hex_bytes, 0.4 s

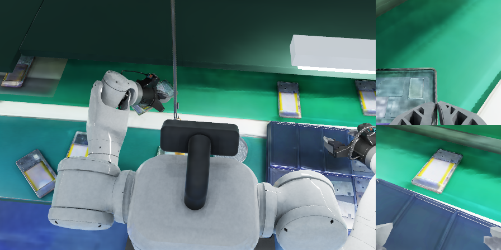R 452 899 569, -24 57 79, 95 -2 30, 79. L -71 970 777, 61 66 44, 58 0 -81, 1. Camera 1044, 0 83 56, 100 0 0

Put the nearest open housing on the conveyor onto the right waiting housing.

80080080080080080000080880A8137F97FB7FAFFF
